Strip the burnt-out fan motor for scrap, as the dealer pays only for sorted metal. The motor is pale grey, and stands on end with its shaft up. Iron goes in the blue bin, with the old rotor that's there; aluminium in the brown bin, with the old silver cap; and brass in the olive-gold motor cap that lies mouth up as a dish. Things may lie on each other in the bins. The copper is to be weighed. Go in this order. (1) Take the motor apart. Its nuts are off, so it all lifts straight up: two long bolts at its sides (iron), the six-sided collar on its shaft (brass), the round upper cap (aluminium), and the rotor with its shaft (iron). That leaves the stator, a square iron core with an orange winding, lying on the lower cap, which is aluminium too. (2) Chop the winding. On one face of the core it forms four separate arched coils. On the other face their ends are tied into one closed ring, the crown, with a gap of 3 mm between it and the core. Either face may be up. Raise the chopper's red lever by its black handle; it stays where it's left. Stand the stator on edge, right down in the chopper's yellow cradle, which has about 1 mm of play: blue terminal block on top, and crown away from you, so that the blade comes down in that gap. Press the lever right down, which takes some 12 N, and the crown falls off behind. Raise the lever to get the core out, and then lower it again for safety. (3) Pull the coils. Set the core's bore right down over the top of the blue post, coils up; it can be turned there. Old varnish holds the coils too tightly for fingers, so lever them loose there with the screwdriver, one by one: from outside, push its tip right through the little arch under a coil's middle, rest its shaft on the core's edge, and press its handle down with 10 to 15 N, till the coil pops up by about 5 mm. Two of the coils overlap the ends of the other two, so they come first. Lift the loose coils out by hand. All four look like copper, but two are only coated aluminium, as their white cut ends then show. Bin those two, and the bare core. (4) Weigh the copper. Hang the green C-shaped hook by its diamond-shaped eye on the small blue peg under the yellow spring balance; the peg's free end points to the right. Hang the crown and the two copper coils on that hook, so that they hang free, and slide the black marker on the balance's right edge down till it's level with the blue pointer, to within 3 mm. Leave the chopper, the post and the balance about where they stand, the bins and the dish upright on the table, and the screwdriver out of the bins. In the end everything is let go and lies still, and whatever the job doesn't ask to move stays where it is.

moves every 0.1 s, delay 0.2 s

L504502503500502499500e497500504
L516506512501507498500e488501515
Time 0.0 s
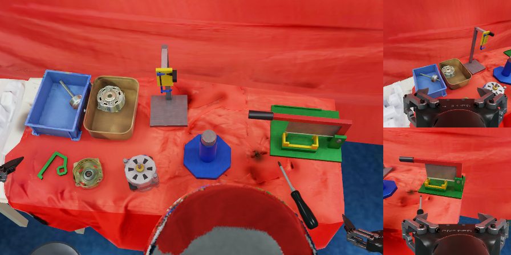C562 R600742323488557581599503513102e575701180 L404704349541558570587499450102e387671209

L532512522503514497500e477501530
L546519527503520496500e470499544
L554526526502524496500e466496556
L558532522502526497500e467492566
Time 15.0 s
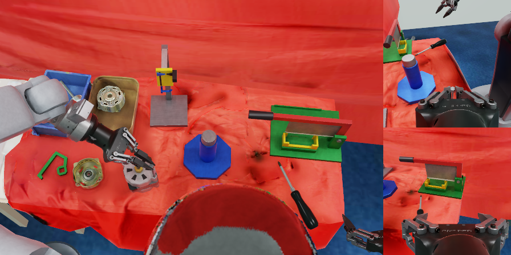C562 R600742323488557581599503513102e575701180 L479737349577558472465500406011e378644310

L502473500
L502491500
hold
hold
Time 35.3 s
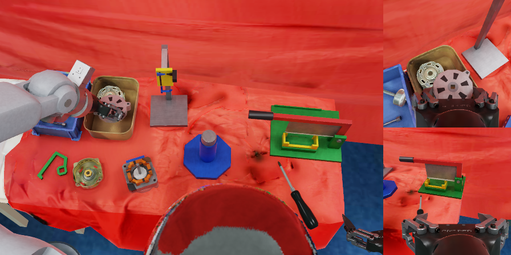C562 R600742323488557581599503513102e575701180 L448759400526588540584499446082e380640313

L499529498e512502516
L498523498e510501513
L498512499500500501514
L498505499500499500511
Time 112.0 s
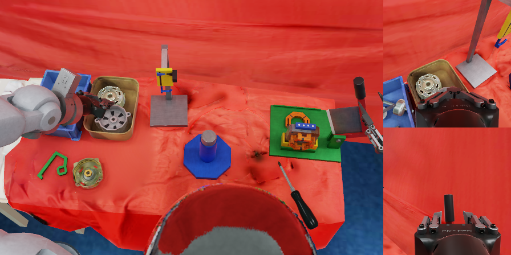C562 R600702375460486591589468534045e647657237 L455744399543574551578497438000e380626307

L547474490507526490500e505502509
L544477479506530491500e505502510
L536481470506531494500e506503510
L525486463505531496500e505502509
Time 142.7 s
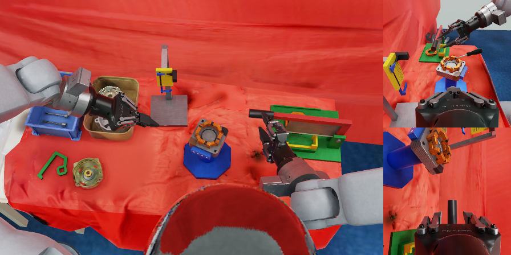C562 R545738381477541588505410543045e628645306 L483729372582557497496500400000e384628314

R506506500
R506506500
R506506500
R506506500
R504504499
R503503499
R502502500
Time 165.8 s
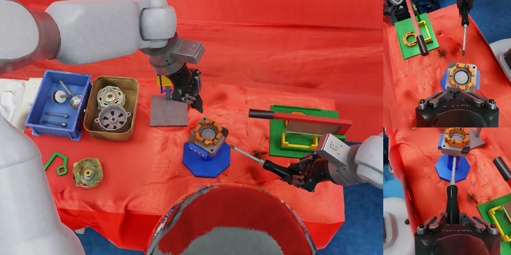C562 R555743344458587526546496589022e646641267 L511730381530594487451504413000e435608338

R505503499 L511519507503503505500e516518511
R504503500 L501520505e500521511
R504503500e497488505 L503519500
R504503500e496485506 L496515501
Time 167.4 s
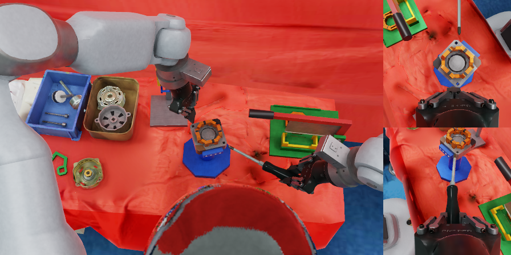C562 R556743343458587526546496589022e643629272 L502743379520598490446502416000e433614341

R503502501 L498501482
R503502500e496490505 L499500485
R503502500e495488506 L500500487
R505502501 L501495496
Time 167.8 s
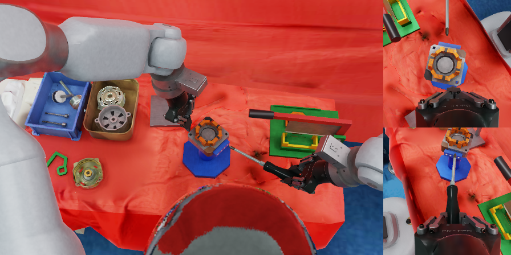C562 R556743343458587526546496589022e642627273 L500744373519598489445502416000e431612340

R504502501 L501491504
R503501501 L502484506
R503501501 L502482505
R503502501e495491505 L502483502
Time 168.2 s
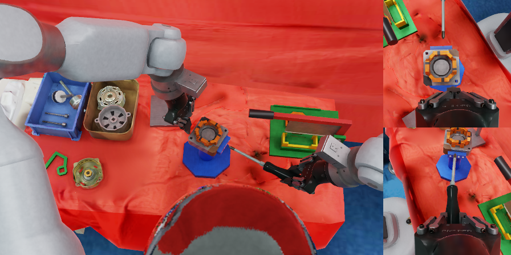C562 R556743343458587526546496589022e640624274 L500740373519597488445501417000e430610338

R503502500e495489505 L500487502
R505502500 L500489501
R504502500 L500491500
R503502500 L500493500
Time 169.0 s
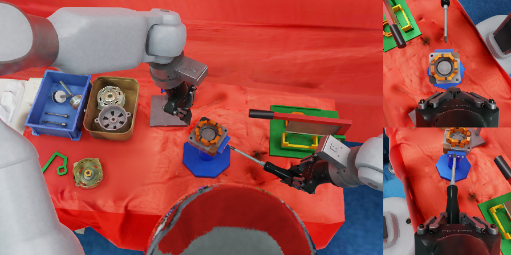C562 R556743343458587526546496589022e639622275 L501733373519598489445501417000e429607336

R503501501 L500496500
R503501501 L500498500
R502501501
R502501501
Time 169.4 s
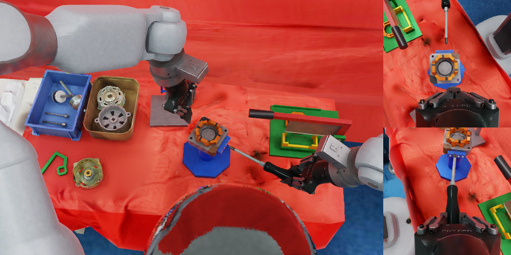C562 R556743343459587526546496589022e638620277 L501731374519597489445501417000e429606335

R502501500
R502501500
R502501501
R502501500
R502501500
R502501500
R502501500
R502501500
R502501500
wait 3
R497501505500500502490
R493502508500500503490
R490503508
R489502507
R490502506
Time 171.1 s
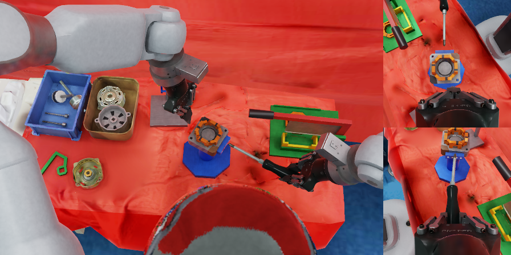C562 R555744346457586526547497588022e638621279 L501731374519597489445501416000e428606335

R491503505
R491503504
R491503504
R489502506501499502490
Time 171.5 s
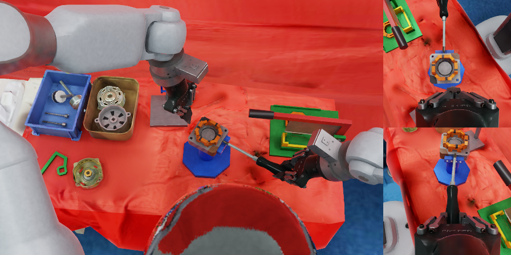C562 R552745348457587526547497588022e636621284 L501731374519597489445501416000e428606335

R487500508502499503490
R486499508502500503490
R485498508502500503490
R487502508505499506490
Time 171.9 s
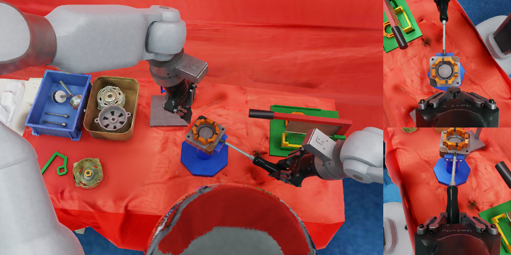C562 R549747349456586526547497588022e635623287 L501731374519597489445501416000e428606335

R489507506507499510490
R492510504507500512490
R498516500506501511490
R497516500506500511490
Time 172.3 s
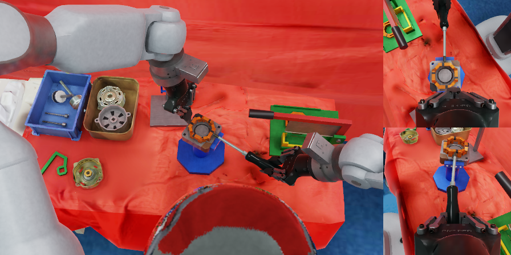C562 R544749352446577533546495588022e637628287 L501731374519597489445501416000e428606335

R497517500505500510490
R497517502506501510490
R496516502506501510490
R497515501505500510490
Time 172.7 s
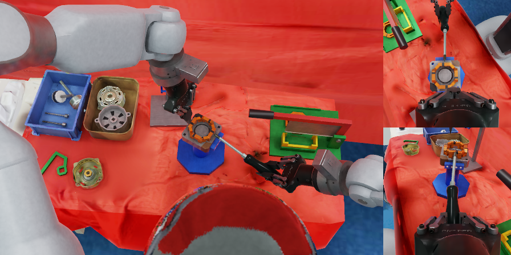C562 R543754353435564541548493588022e639638286 L501731374519597489445501416000e428606335

R497512502505500508490
R499511502504500506490
R498506500502500504490
R498506500502500503490
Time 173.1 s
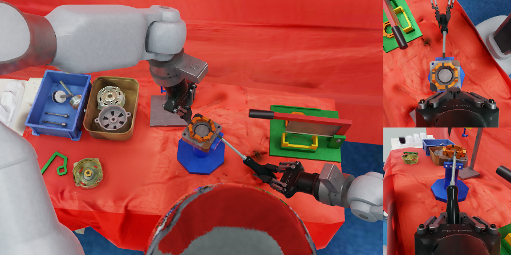C562 R541759354427552545549493587022e640646288 L501731374519597489445501416000e428606335

R495504501503499504490
R496506501502500504490
R497505501503500504490
R496506500503499504490
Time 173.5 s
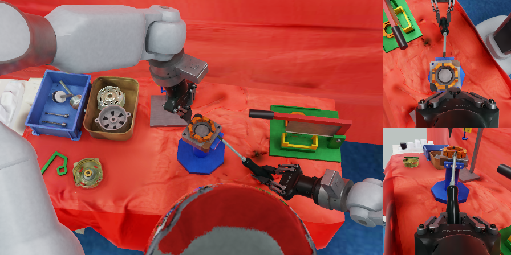C562 R541761355425547547549492587022e639650290 L501731374519597489445501416000e428606335

R498505500
R499502500e502507496
R498499500e503505495
hold
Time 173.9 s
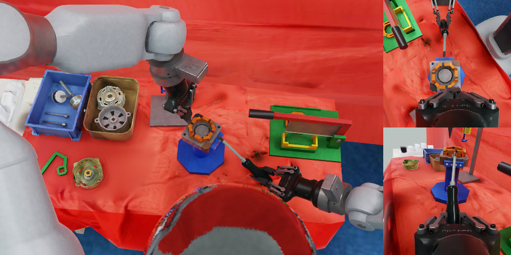C562 R540762355423544547549492587022e639654291 L501731374519597489445501416000e428606335

hold
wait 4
R499502500501500502490
R499504500502500504490
R500506500502500504490
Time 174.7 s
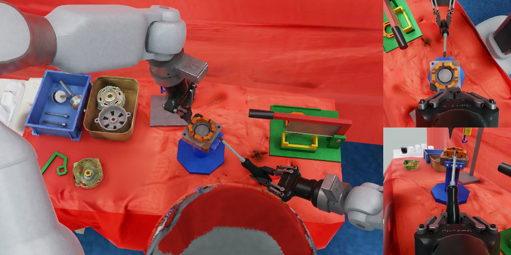C562 R540762355423542548549492587022e639655290 L501731374519597489445501416000e428606335

R501504501e502511494
Re503507493
R501499502
hold
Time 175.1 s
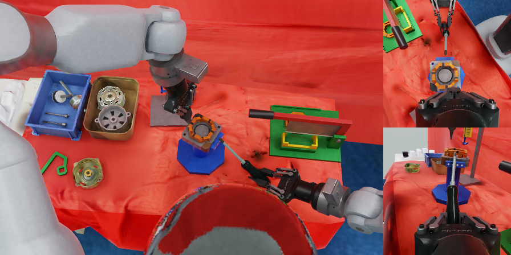C562 R540764355421538548549492587022e639659289 L501731374519597489445501416000e428606335

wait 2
R499502500502500502490
R499504501503500504490
R500507500502500504490
R500504501e502512492
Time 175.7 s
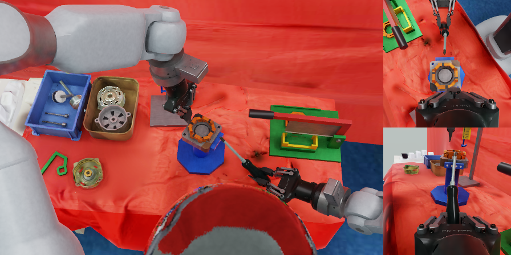C562 R539764355420535549549492587022e639661289 L501731374519597489445501416000e428606335

Re503507491
hold
hold
hold
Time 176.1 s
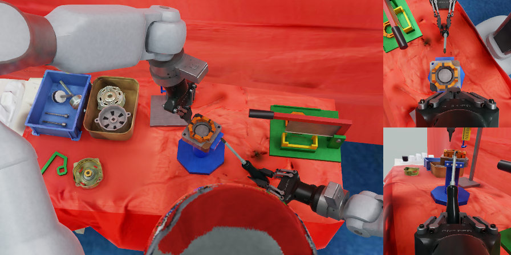C562 R539765355420533549550492586022e640664287 L501731374519597489445501416000e430606336

R507500494 L497506512503500506500
R513499489499501499490 L495512524507500512500
R515494488496500494490 L497515523507501510500
R512487490494499491490e514479469 L497516517505500507500
R510478495493500489490e513476466 L497518509502499504500
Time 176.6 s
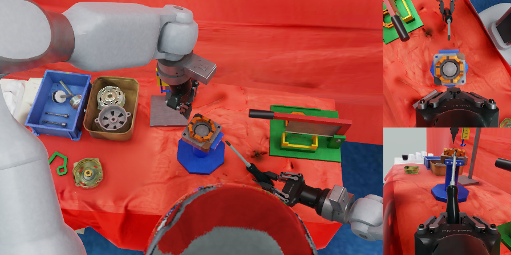C562 R544766351421539548549492587022e642661282 L500735380508600496444501417000e436606338

R509476495492500488490 L500518502e500514508
R506473496493499488490 L499517501e495515508
R507476495492499487490 L502516500
R507475494492499487490 L504509499
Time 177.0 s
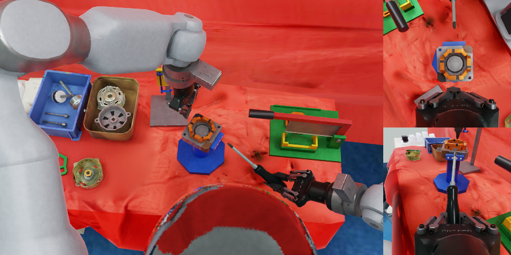C562 R550759349431559542548494588022e646652271 L499742382505600497445500417000e440609340

R507475495492499487490 L505503496
R508476495492499487490 L507501495
R508476496493499487490 L507501494
R507476496492499487490 L508501493e496505502
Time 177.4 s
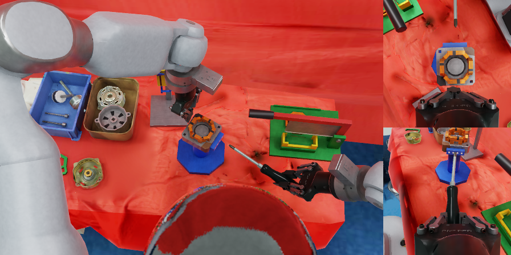C562 R555752345445578531546497589022e647644266 L500744381504600498445501416000e439612342

R507477495492498487490 L510500491e495506503
R503485499496498493490 L512501489
R498493501e495483509 L514501487499502498500
Re495483507 L514501486498502498500
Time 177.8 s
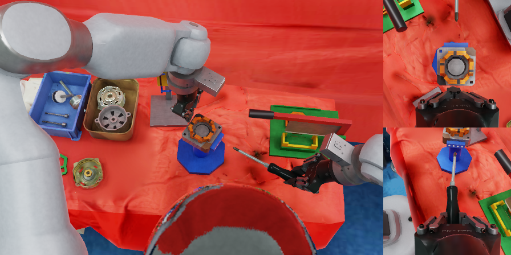C562 R558744344458588522544498590022e645638268 L501743381503600499446501416000e439613342

L514501485498502499500
L508497490
L503492494498502499500e493501499
Re496487506 L502485496e490498497
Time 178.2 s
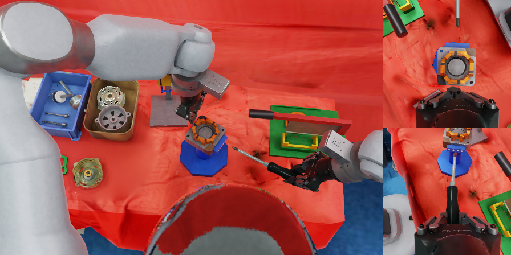C562 R558744344459588522544499590022e644633271 L503743380504600499446501416000e439613342

Re495484507 L502484498
R502500500 L500485501
L500488501
L500490501
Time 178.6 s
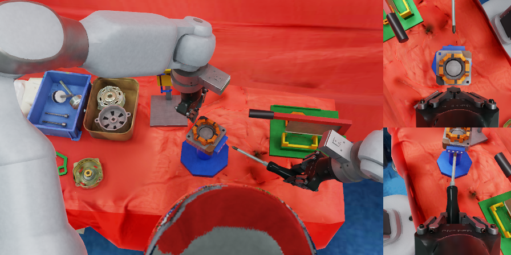C562 R558744344458588522544499590022e643630272 L503737378504600498445501417000e437611341

Re495488506 L500492500
Re494486507 L500494500
R502501500 L500495500
L500495500
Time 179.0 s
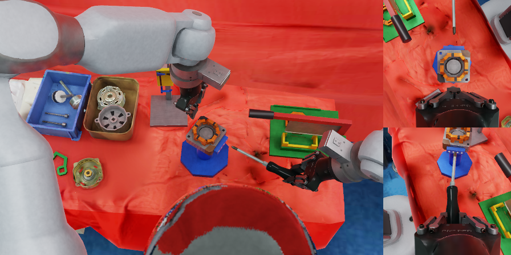C562 R558744344458588522544499590022e642628273 L503734379504600498445501417000e436609340

L500495500
Re495490505 L500495500
Re494488506 L501496500
L501498500
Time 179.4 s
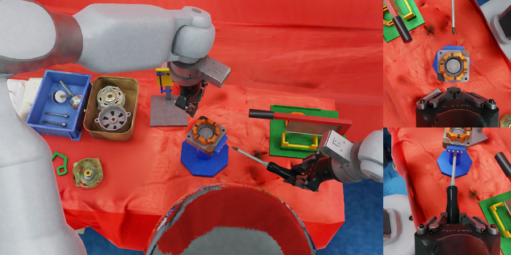C562 R558744344458588522544499590022e641626274 L503732379504600498445501417000e436608339

hold
hold
hold
R495500504
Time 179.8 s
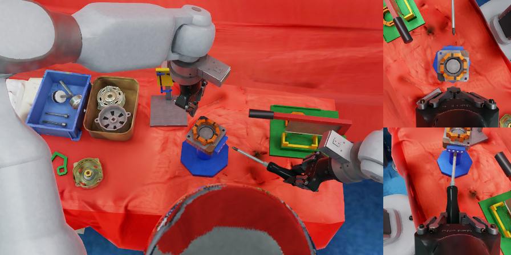C562 R558744344458588522544499590022e640624276 L503731379505600498445501417000e436608339

R489500508
R486501509
R488501508e489491520
R493501505e490491515
R495502503
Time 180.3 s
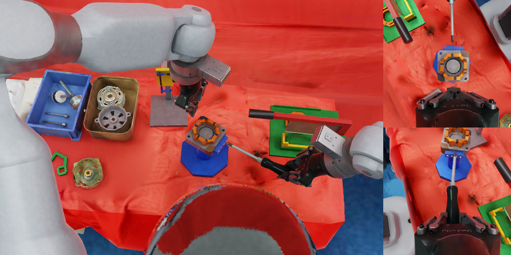C562 R553744347458588522544499590022e637622281 L503731379505600498444501417000e436608339

R495502504501500500490
R495502502
R495503501
R494503502
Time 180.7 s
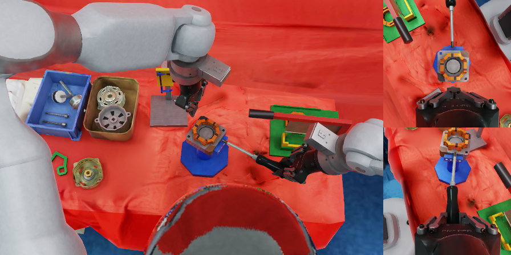C562 R551744349458588523544498590022e635621285 L503731379505600498444501417000e436608339

R495502502501500501490
R497503501
R498506499e497499505
R498504499e497498505
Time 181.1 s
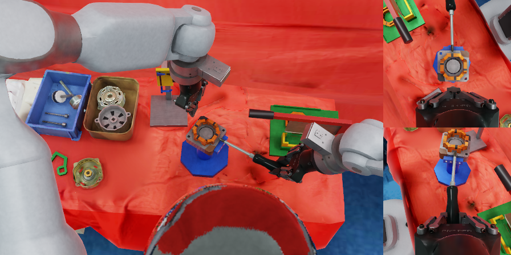C562 R550745350458587524545497589022e634621287 L503731379505600498444501417000e436608339

R500503499
hold
hold
hold
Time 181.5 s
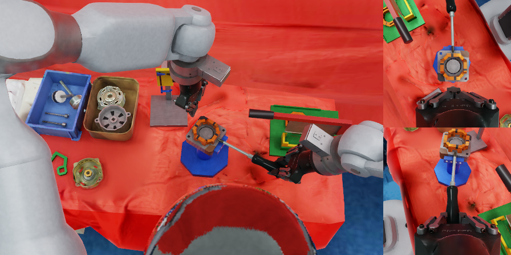C562 R549746350457587524544497590022e634621288 L503731379505600498444501417000e436608339

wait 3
R499501500
R497501501
R495501502
R495500503
R497500502
R497500503
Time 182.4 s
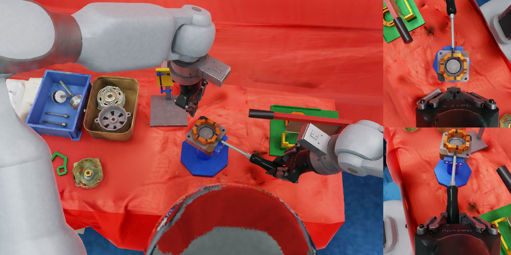C562 R548747350457587524544497590022e633621290 L503731379505600498444501417000e436608339

R495500503501500501490
R496500502
R498500501
hold
